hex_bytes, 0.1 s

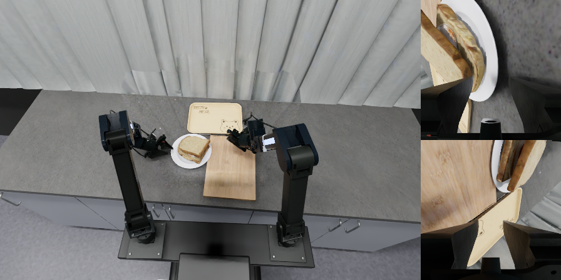R 77 882 609, -55 67 49, -71 -69 13, 33. L -223 956 603, 72 68 15, -67 73 -13, 47. Camera 996, -2 82 57, 100 2 0

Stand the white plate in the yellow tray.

8008008008008008009B5800800800800800800749
